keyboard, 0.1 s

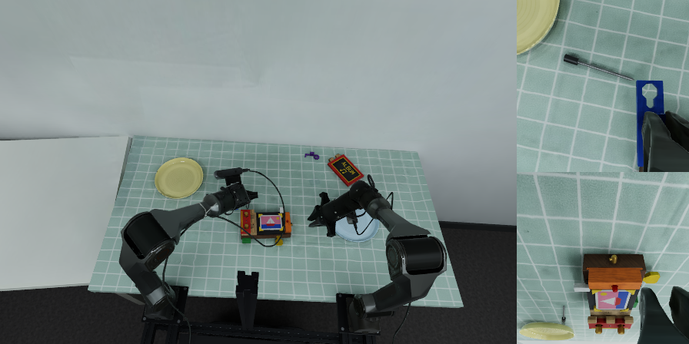R 204 921 381, -49 87 -4, 5 -1 -100, 15. L -57 906 460, -9 90 43, 99 3 14, 9. Camera 1025, 2 85 53, 100 -3 0

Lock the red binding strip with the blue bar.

L> d6 s10 e1 x9
